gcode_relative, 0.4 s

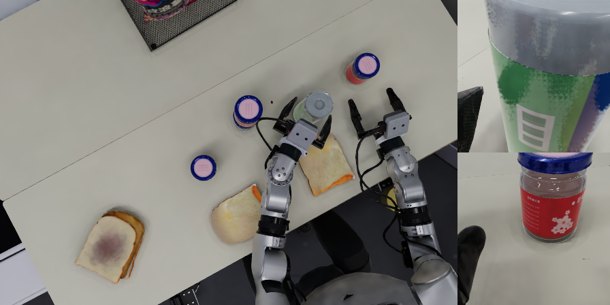R 345 -290 51, 97 -14 -22, -14 -99 0, 82. L 386 -143 88, 55 -81 -22, -82 -57 2, 83. Camera 339 91 986, 5 -2 -100, -45 -90 0

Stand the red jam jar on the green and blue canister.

T1 G91 G1 X0.0 Y0.0 Z0.0 A0.0 B0.0 C0.0 S83.4
T2 G91 G1 X-30.5 Y45.5 Z-0.3 A-0.2 B1.7 C1.7 S83.4
